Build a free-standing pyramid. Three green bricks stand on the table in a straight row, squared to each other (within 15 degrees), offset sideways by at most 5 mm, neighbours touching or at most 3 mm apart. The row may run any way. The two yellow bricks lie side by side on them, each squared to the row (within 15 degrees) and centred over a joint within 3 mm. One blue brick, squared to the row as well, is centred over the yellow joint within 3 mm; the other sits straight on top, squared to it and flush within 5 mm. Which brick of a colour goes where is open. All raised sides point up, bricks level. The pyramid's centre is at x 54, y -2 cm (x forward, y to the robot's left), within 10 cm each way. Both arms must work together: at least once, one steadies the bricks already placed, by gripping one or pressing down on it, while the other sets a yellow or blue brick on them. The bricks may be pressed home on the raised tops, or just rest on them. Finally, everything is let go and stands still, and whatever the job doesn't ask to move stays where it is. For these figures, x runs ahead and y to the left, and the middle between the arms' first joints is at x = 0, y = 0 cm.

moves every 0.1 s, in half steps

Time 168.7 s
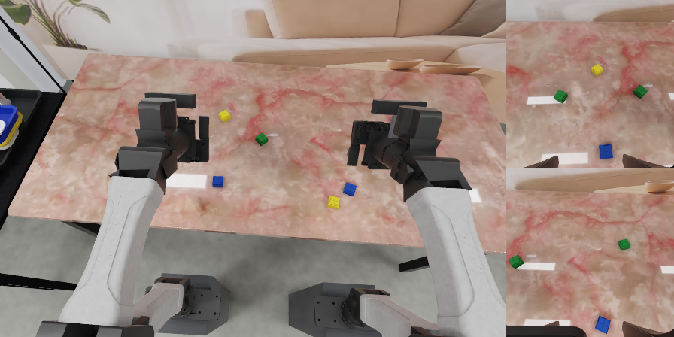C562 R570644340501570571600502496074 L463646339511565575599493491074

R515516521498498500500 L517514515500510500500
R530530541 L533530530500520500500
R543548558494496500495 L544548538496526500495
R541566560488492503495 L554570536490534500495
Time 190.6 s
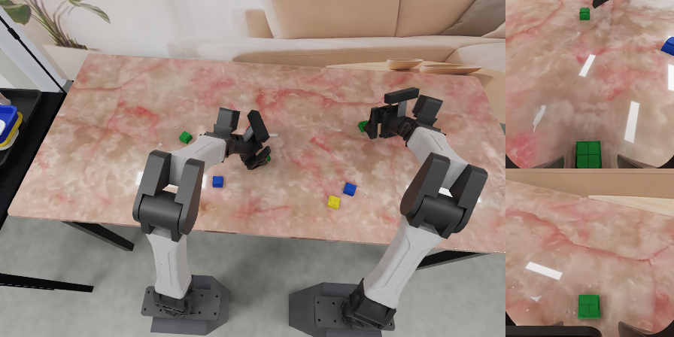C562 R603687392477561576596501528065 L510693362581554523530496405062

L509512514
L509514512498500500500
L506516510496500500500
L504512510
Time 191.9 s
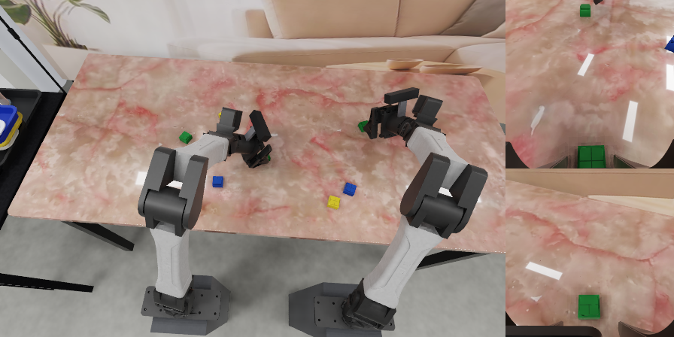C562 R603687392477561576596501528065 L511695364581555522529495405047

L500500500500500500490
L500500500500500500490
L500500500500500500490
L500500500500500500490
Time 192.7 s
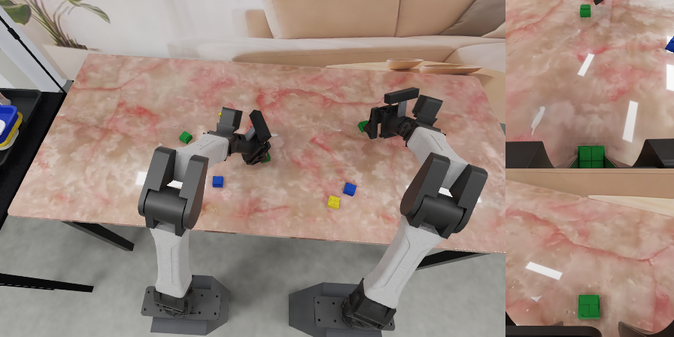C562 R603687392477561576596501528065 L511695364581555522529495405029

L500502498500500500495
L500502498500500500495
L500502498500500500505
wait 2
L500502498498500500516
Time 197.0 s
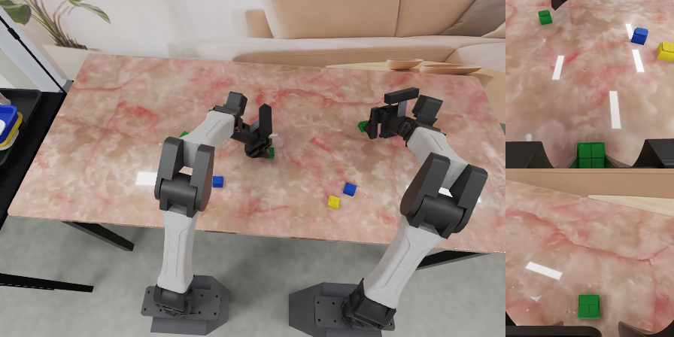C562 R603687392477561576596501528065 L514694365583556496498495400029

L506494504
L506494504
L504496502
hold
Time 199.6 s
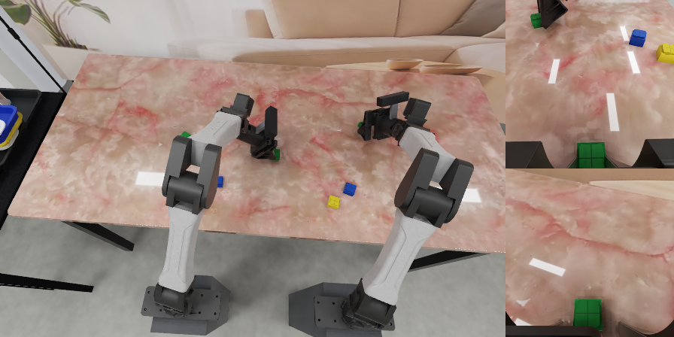C562 R602696397475563574596503529065 L519696365583554492494495400029

R493490514
R492492510
R496496506
hold
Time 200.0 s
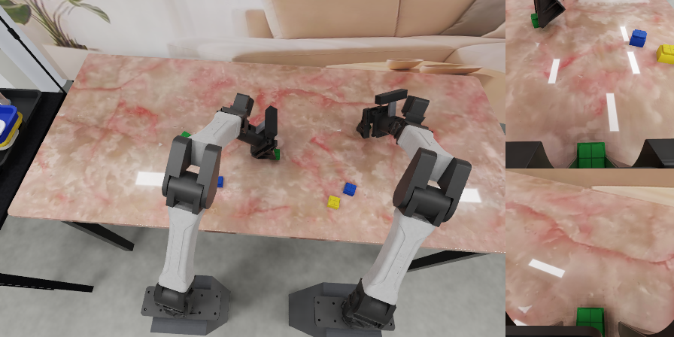C562 R601695398475562574595502530065 L519696365583554492494494400029

hold
hold
hold
R500500500500500500495 L500502500500500502533
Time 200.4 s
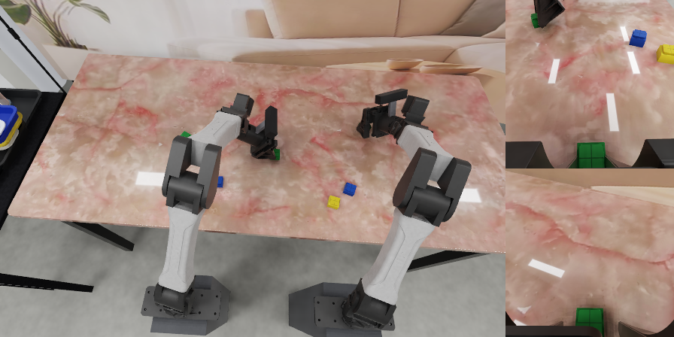C562 R601695398475562574595502530063 L519696365583554492494494400034

R500500500500500500495 L500502500500500502533
R502500500500500500490 L500502500500500502522
R500500500500500500490
R500500500500500500490
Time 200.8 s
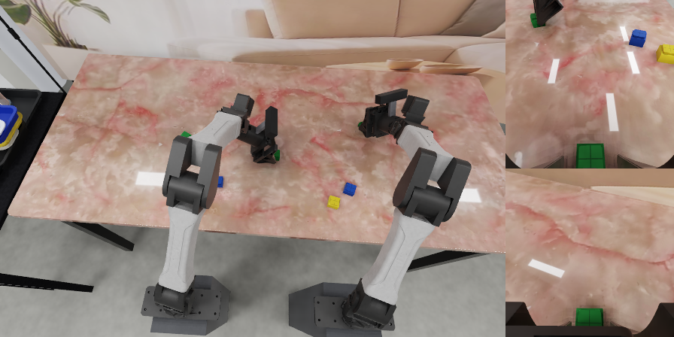C562 R601695399475562574595502530046 L520697365583555492494494400061

R500500500500500500490
R500500500500500500495
R500500500500500500490
R500500500500500500490
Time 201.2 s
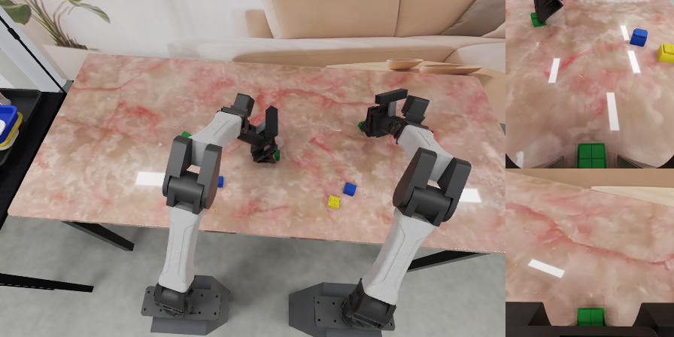C562 R601695399475562574595502530030 L520697365583555492494495400061

R500500500500500500490
R500500500500500500490
R500500500500500500495
R500500500500500500490
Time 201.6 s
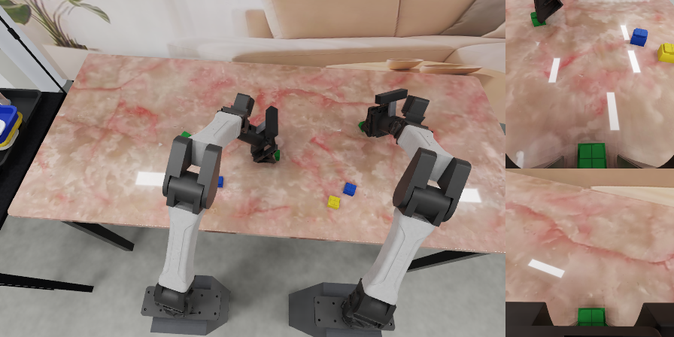C562 R601695399475562574595502530028 L520697365583555492494495400061

R500500500500500500495
R500500500500500500495
R500462500506496496495 L496456500508500498500
R500424500512492491505 L494412500518500493500
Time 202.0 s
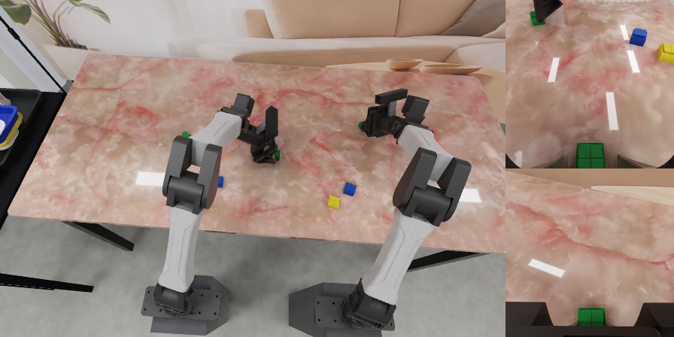C562 R601695398475563574595502530029 L519696365583555492494494400061

R477418489512482489500 L468400505520490495500
R455412480511470487500 L440394507520482495500
R443410479513466487500 L428414507514478497500
R429420473513460487500 L408450508506470500500
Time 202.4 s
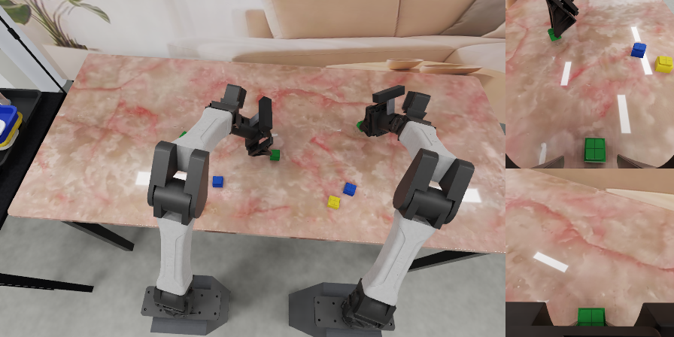C562 R596690395470564571592500540029 L514683367584554502500503400061

R420438466510458490500 L400480505500464502500
R422456462508460490500 L406490496496464504500
R422462460508458492500 L406486496494464502500
R422462458508458492500 L406478500498462502500
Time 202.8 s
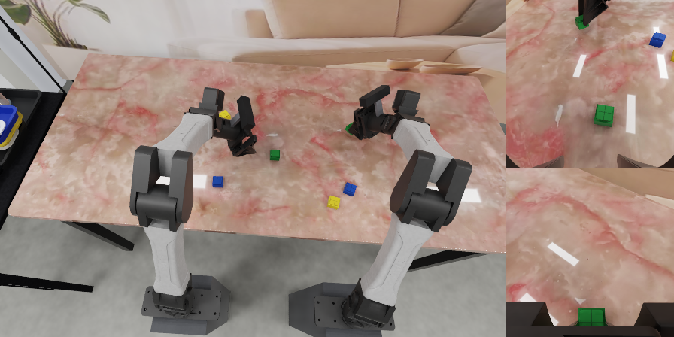C562 R586689391460566563584499554029 L501685368582555514516501401061

R428456463510460494500 L412476500500464500500
R426452463512458495500 L408478498500462500500
R422452462512456495500 L406480498500462500500
R428454461512460497500 L414482496500464500500
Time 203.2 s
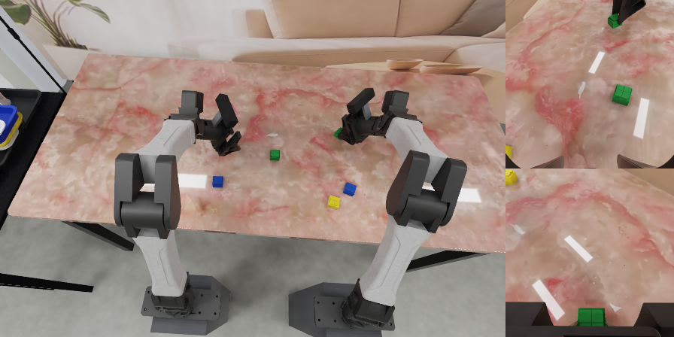C562 R575689384450569553573500569029 L488684369578556529534501406061

R424456461514458497500 L412482496500462500500
R422458460514458499500 L410482494500462498500
R428458461514460499500 L416484494500464498500
R426458461514458501500 L412484494502462498500
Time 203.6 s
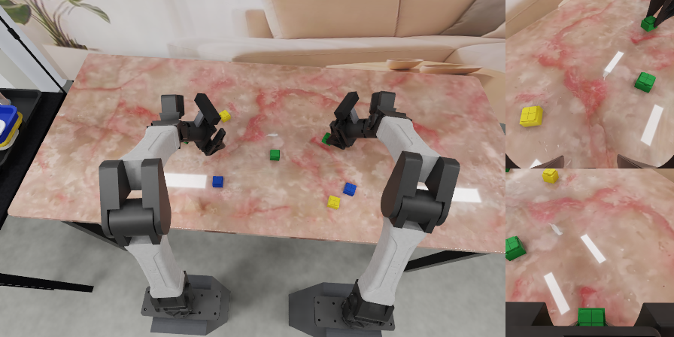C562 R563689378441569542559501581029 L474683371571556543551501414061

R424458459516458503500 L410484494502462498500
R430456465516462503500 L417484490502464498500
R426458463516460505500 L414484492502462496500
R422462462516458507500 L412484492502462496500
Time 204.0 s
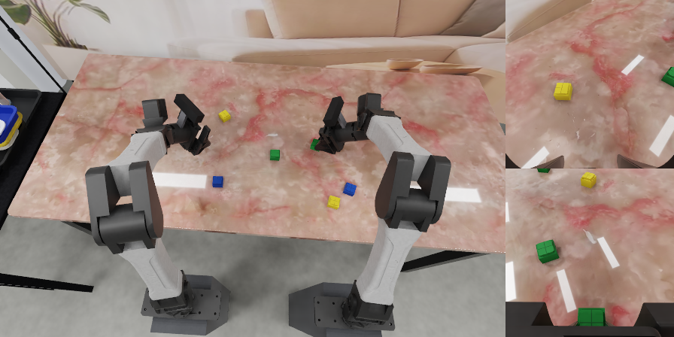C562 R553689372433568530543502590029 L462683372562555556566502425061

R428462467516462507500 L418486492502464496500
R431472473516462509500 L418488492502464496500
R437478479514466509500 L426490491502468496500
R443484487514470509500 L434490491502470496500
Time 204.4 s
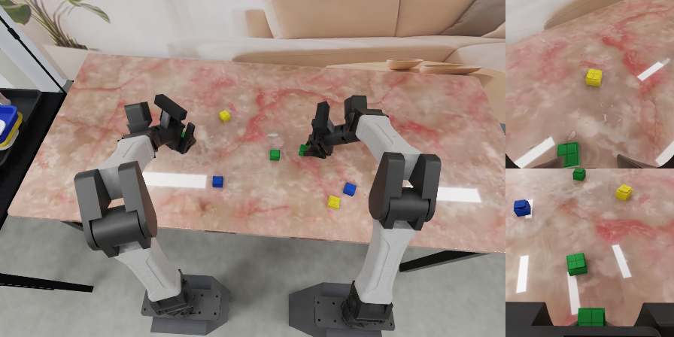C562 R541688366426565517524502597029 L448684374551553567579501439061

R450490494512474509500 L442492491504474496500
R464496496510480508500 L461494488502482496500
R472506497506486506500 L475504489498488496500
R478508499504490506500 L484510493498490496500
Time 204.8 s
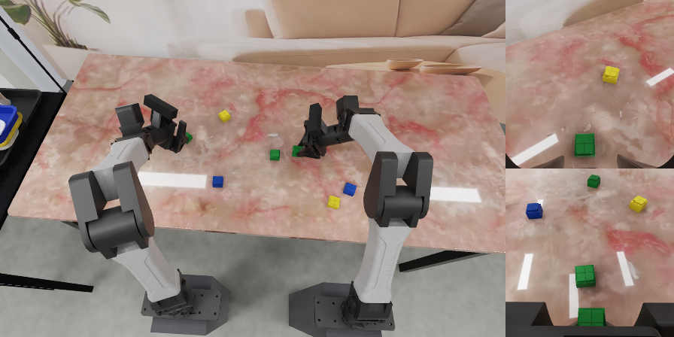C562 R536689365424563513516500599029 L442683374546552571584501445061

R478508501502490506500 L486512497498492498500
R478506501502492504500 L484518499498492498500
R478504501502492504500 L484524499496492496500
R478504499502492504500 L484522501496492496500
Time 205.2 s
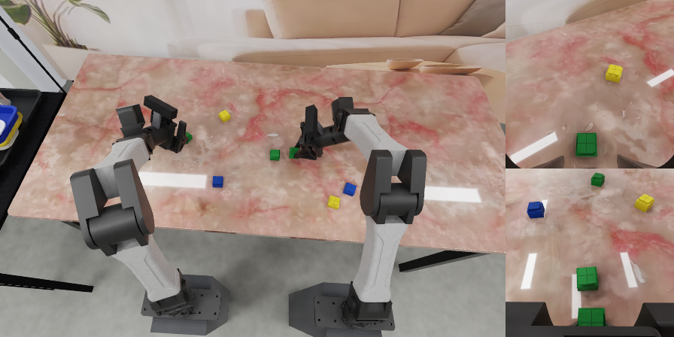C562 R534691365423563509514502599029 L442686375545553572585499447061

R480506501502492504500 L482516503498492498500
R482504499502494504500 L482508505500494498500
R486500499502494504500 L484500505
R490494498504496504500 L484494503
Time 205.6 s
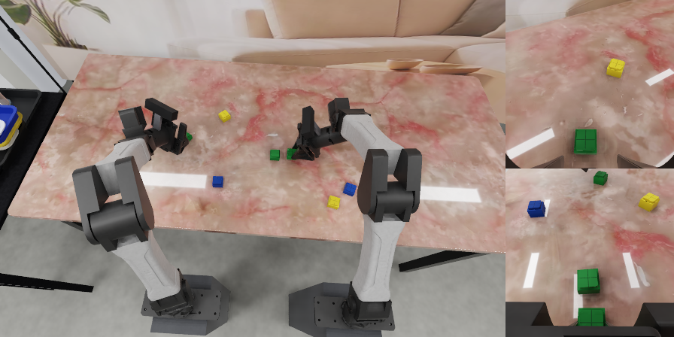C562 R532693365423563508512503599029 L442689375545554571586497448061

R492492500504496504500 L484490505504496500500
R492492500504496504500 L484488505504496500500
R492492500504496504500 L488490503
R494494500504496504500 L494492502
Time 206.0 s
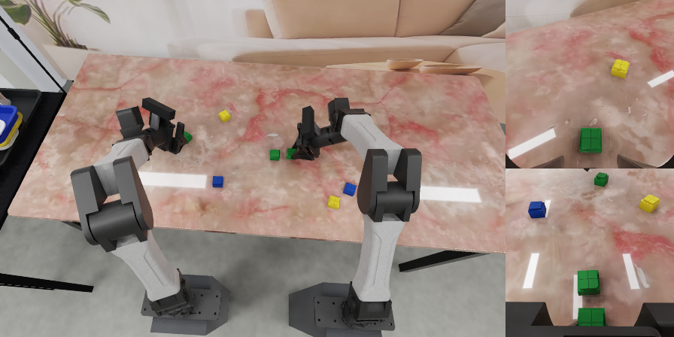C562 R532693365422562507511502599029 L440688375544554572586497450061

R494494500 L498494500
R496496500 L500494500
L500494500
L500496500
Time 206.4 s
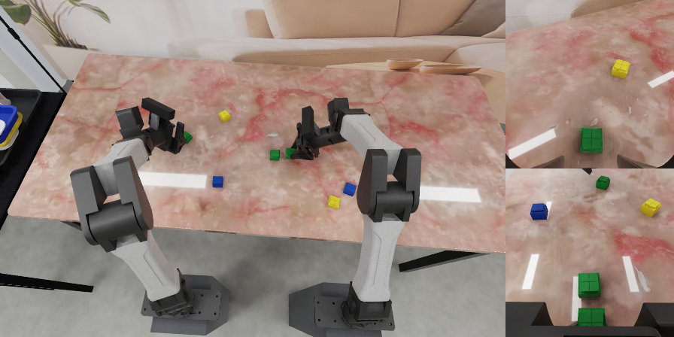C562 R531692365421561507510501599029 L440688375544554572587497450061

L500496500
L500496500
L502496500
L502496500
L500496500
L500496500
L502496500
R492500500 L505490520504502502500
R482504501500496500500 L508486538508504504500
R476506499 L514502539504506502500
R476510501498494500500 L517532527496506498500
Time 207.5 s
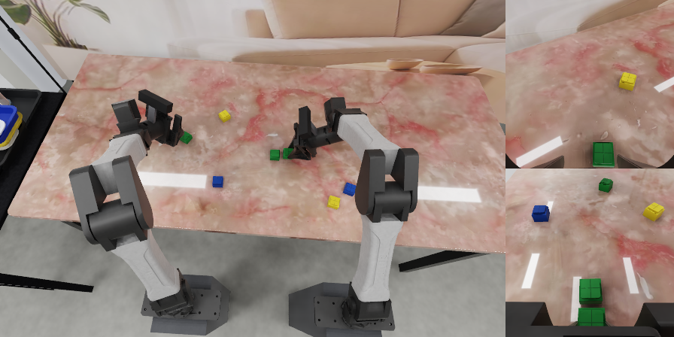C562 R529692364421561506508500600029 L438683380542550576587502450061

R484512501 L524556509488506497500
R492516502 L526564501486506497500
R496518498 L524552501488506497500
R496518498 L520544503490504496500
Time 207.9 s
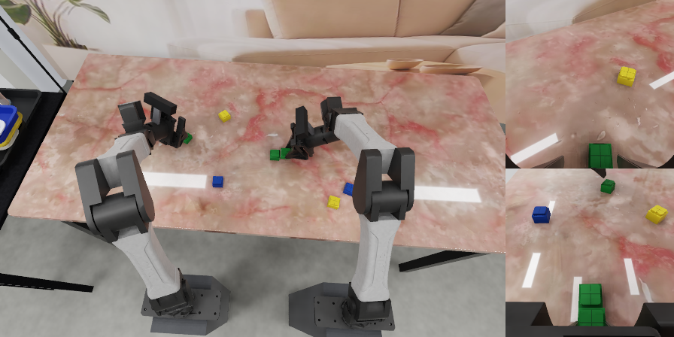C562 R527692365421561505506500600029 L440689382544552573586499448061

R496518498 L518540503492504498500
R498518498 L518542499490504498500
R500518496 L520542497490504498500
R500518498 L520544497490504498500
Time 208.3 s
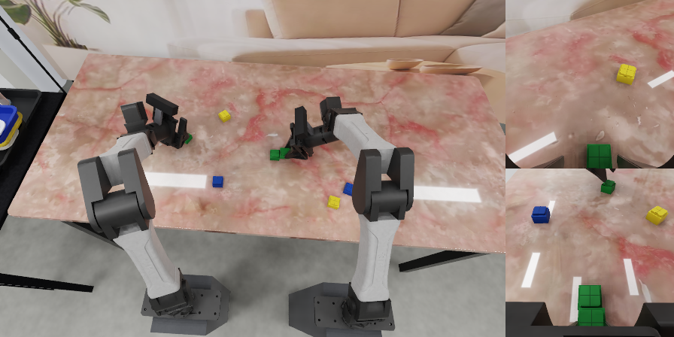C562 R526693365421561505506499600029 L441691382545553572585498448061

R500518496 L518542495490504498500
R500514496 L516538495492504498500
R500508496 L514534497492504498500
R500504498 L514530497492502498500
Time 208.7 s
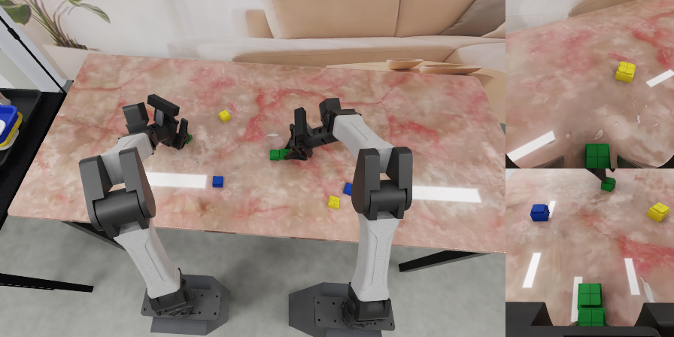C562 R526694365421561505506500600029 L441692382545553571585497448061

R500504498 L514530497494502498500
R500504498 L514530497494504498500
L514530495492504498500
L512526495494502498500
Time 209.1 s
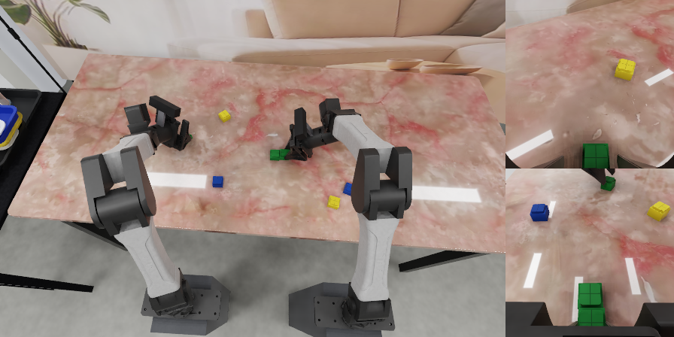C562 R526694365421561504507501600029 L442695382546555570585496447061

L508514498
L504504498
hold
hold
hold
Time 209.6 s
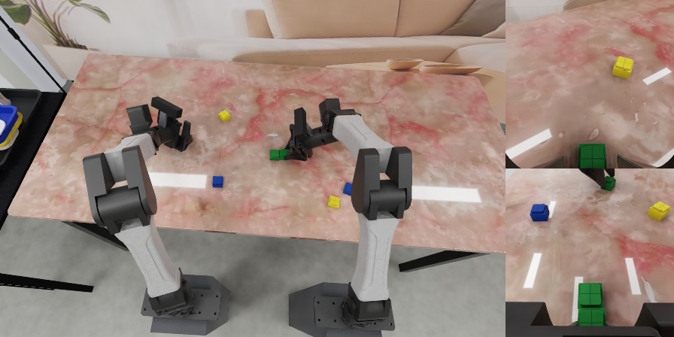C562 R526694365421561504507501600029 L443695381547555569585495447061

R500500498498498500534 L500502498498500500495
R500500498498498500534 L500502498498500500495
R500500500500500500523 L500502498500500500490
R500492506 L500502500500500500490
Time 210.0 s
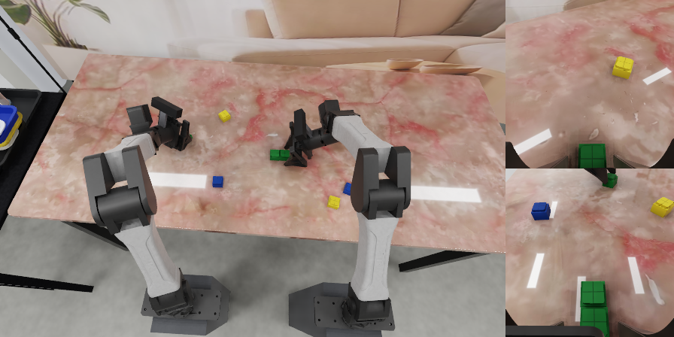C562 R526696364421562503507503600063 L443695381547555569585495447047

R500490506 L500502498498500500490
R500490504 L500502498500500500490
R500490504 L500502500500500500490
R500492504 L500502498500500500490
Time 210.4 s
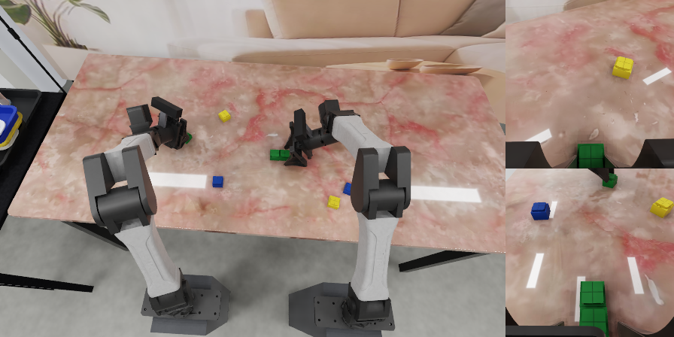C562 R526696364421562503507503600063 L443695381547555569585495447031

R500492504 L500502498500500500495
R500492504 L500502498498500500490
R500492504 L500502498498500500495
R500492504 L500502500500500500495
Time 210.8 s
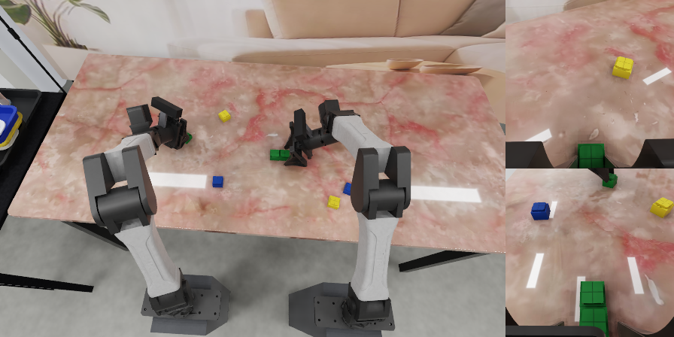C562 R526696364421562503507503600063 L443695381547555569585495447029

R500450504512500499500 L500462500506504504495
R502408504520500501500 L502422498514508507505
R504380504528500501495 L524418493514518509500
R504370502532498501495 L546416496517526511500
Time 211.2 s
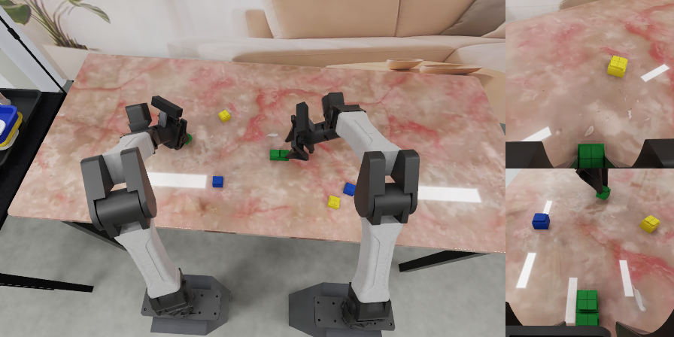C562 R526687366421561508507496600059 L443694379547557567584495445029

R506388494530498501500 L564422497516534509500
R525426473522500499500 L580436494516540507500
R544452452514502497500 L584440496516544507500
R546470452510502498500 L568440499516538507500
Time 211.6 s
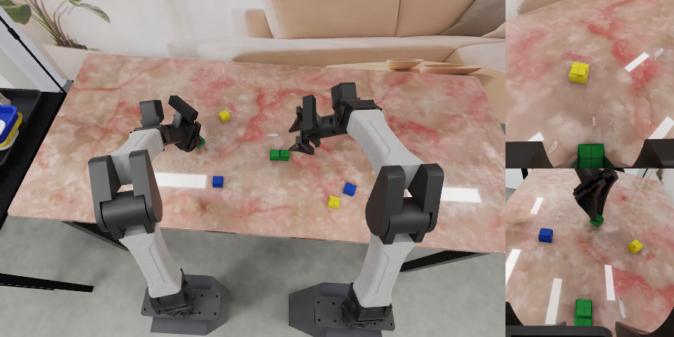C562 R528671362421559516506481598058 L457692375559560555571495430029

R560488451506506498495 L564438503518536505500
R565504443500508498495 L562440505520536505500
R569516435496510496500 L564442501518536503500
R569518433498510496496 L570446501518538501500
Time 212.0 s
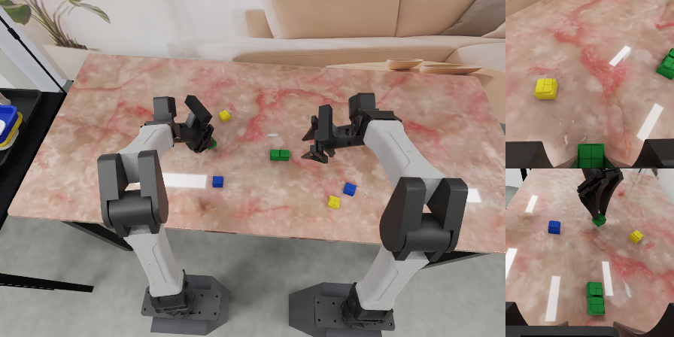C562 R537671354422559520510481598051 L467690373566560544558496418029

R569516431498512498495 L572450501518538501500
R569516433500512498500 L572454499516538499500
R569516435500514498500 L572462497514538499500
R565518433500514498500 L572470497514538497500
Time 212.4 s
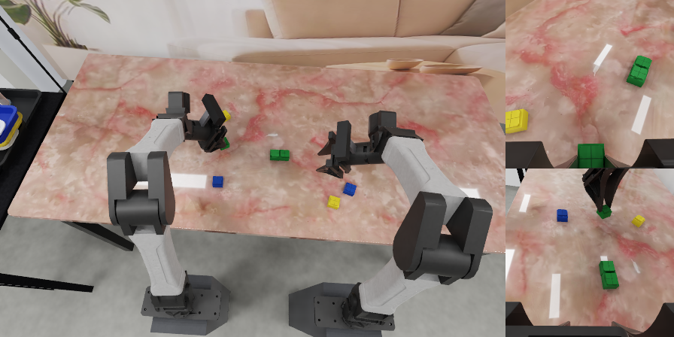C562 R548674345424560525518483597048 L478686370573560532541498409029

R563520433500514498500 L572478497512538497500
R565520433502516498500 L574488495510538496500
R565520433502518498500 L574492495508538494500
R563520433502518498500 L574490495510536494500
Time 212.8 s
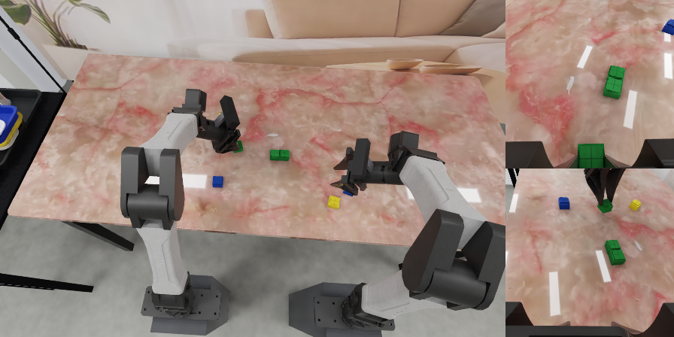C562 R557676336427561531526483595048 L488687368578560519526497403029

R559524435502520498500 L572496497510536494500
R551526440500518498500 L568498499508534492500
R542526446498516500500 L558500501508530492500
R534524454498514500500 L548500504508524492500
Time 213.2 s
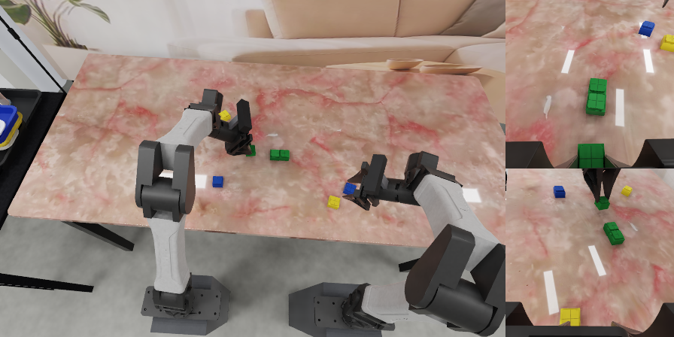C562 R567680327432561539538483591048 L500690365581558503507495400029

R524518463500510500500 L534494506508518494500
R511520471498504500500 L528496509506514494500
R503522480496500502500 L524498509506510496500
R497526480494500504500 L522502507504508496500
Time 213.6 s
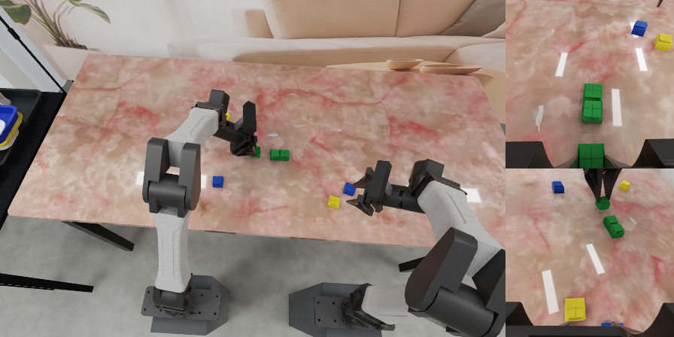C562 R569681325433562541540483590048 L503692365582557498501495400029

R497530480490500504500 L520502505504506496500
R497536478488500507500 L520500507504506496500
R497538478488500507500 L518498509504506496500
R497538478488500507500 L520498509504506496500
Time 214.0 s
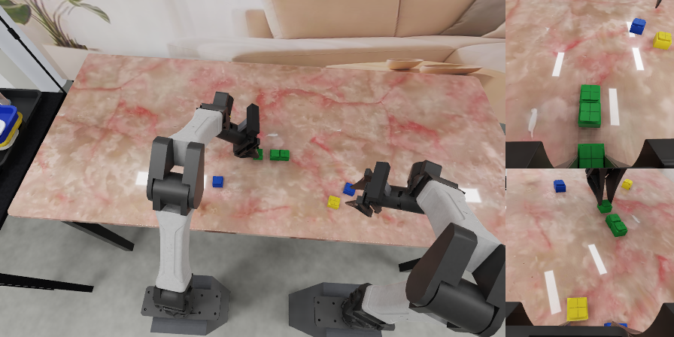C562 R569683324432562540539485591048 L505694365582557496499494400029

R497532478488500507500 L516496509504504496500
R497528480490502504500 L514492507504504496500
R497524480490502504500 L510490510504502496500
R497522480490502504500 L508488510506502496500
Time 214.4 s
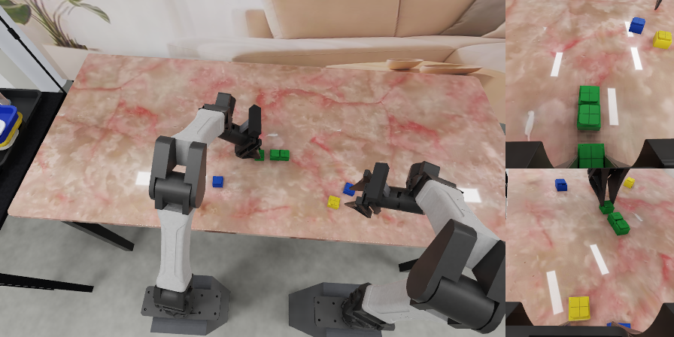C562 R569684324431562539539486591048 L507695365582557495498494400029

R497522482492502504500 L506486510506502496500
R497522482492502504500 L506488510506502496500
R499518484492502504500 L506488510504502496500
R500510492 L506488510504502496500
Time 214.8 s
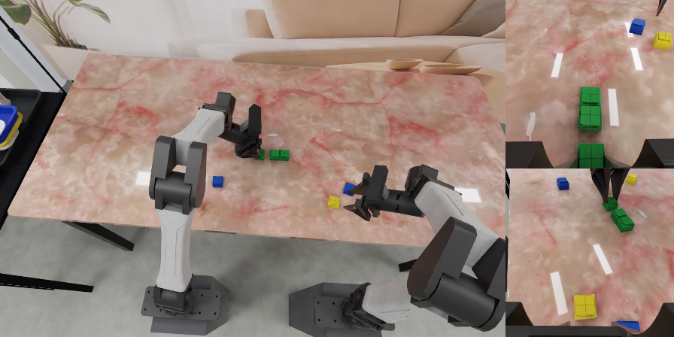C562 R569686322431562537540490591048 L507694366582557495498494400029

R500504496 L504490506
R500502496 L502496500
hold
hold
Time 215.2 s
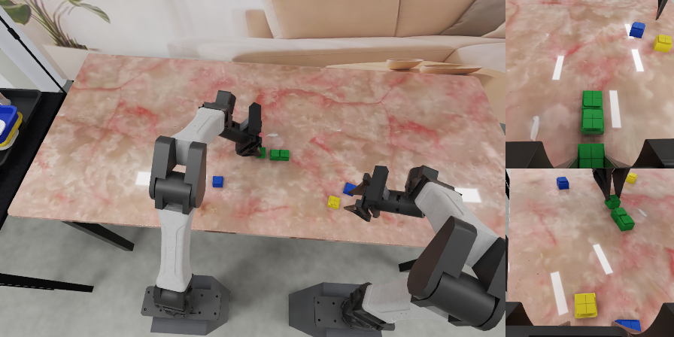C562 R569687322431562537540490591048 L507693366583556495497496400029

hold
hold
R488506511498494500500 L508502498500502500500
R477512523496488502500 L516504497
R481508521498490500500 L514504497
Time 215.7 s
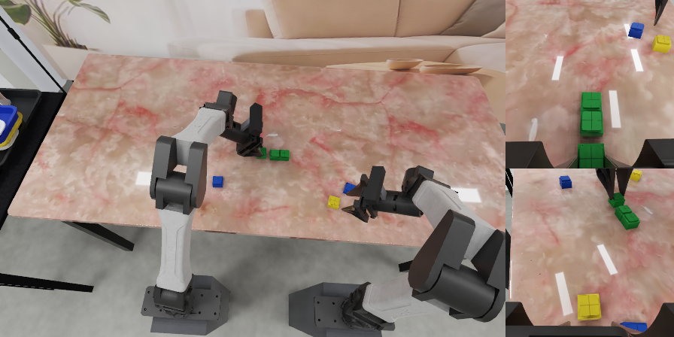C562 R568689322429562534539493592048 L508693366583556495496496400029

R481506523498490500500 L514506499500504500500
R485504521498492500500 L508506502
R485508521496492500500 L506506502
R487508519498492500500 L506504500
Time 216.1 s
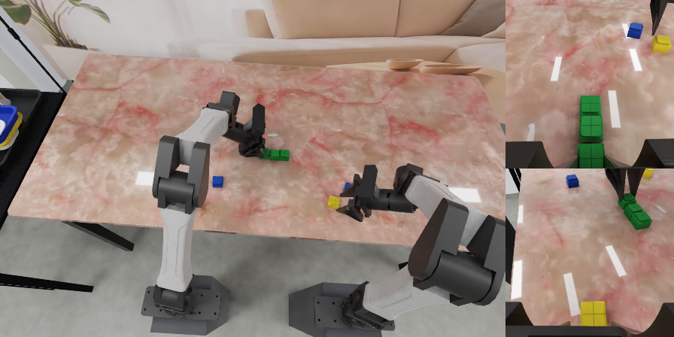C562 R564692322426561528535499594048 L510694366583556493495496400029

R493498518 L506502500
R495498516502496498500 L506504500
R495498516502496498500 L504506502
R491504514500494500500 L502506502
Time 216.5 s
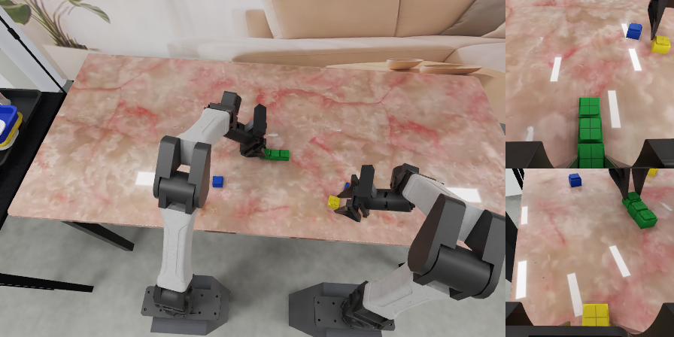C562 R563694322425561525533502594048 L511694366583556493494496400029

R491506512498494500500 L502508500498500500500
R493502514 L502508500
R497496518 L502506502
R499492520506496498500 L502502502
